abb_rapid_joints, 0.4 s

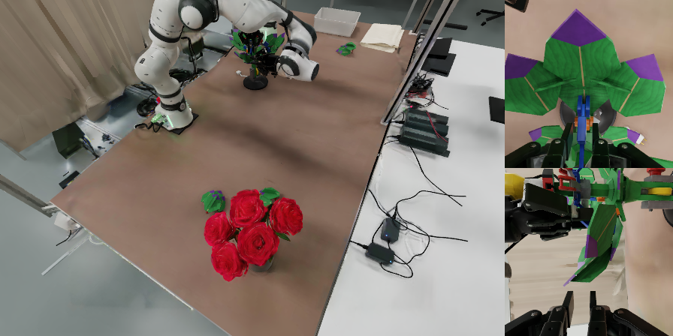R joints 14 32 11 -100 38 64 -56, 282 -193 264, -97 19 -18, 17 -3 -98, 23. L joints -35 22 -44 -102 18 116 -7, 198 -72 241, 0 0 -100, -97 -22 0, 24. Camera 859 -1159 866, -32 51 -80, 86 50 -3
T_ROB_R: MoveAbsJ [14.2,32.1,11.4,-99.9,38.3,63.6,-56.3], vmax, fine, tool0;
T_ROB_R: g_MoveTo 22.7;
T_ROB_L: MoveAbsJ [-34.8,22.0,-43.9,-101.6,18.0,115.8,-6.5], vmax, fine, tool0;
T_ROB_L: g_MoveTo 24.0;

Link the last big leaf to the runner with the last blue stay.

T_ROB_R: g_MoveTo 22.8;
T_ROB_L: MoveAbsJ [-34.8,21.7,-44.0,-100.9,17.8,115.0,-6.3], vmax, fine, tool0;
T_ROB_L: g_MoveTo 23.9;
